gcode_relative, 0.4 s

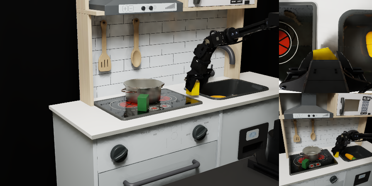R 347 4 37, 42 -1 -91, -2 -100 0, 40. Camera -551 849 355, 79 -55 -27, -58 -82 0

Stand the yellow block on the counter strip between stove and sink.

G91 G1 X-0.5 Y-0.3 Z-3.0 A0.2 B-0.5 C-0.2 S55.9
